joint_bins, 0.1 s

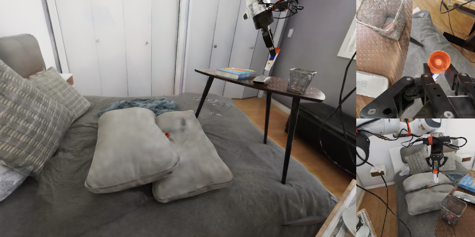R joints -43 24 41 -75 -36 71 -31, 534 -229 161, -39 -31 -87, -45 88 -11, 26. Camera 81 647 245, 70 -56 -44, -60 -80 6

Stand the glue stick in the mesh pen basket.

129 126 122 127 126 128 118 1
